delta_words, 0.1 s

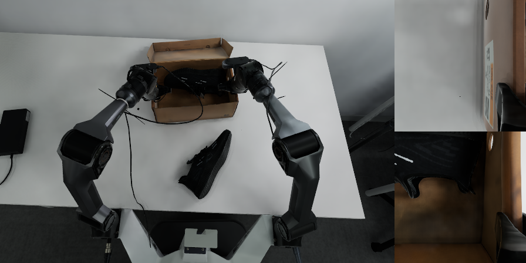R 157 762 521, -2 93 37, 99 -2 12, 10. L -153 767 491, -3 93 36, 99 -1 11, 11. Camera 882, 2 91 41, 100 -2 0

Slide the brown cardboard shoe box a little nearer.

R right 2 tipnear 1 ccw 3 close 10 L right 5 up 1 near 13 ccw 3 close 11
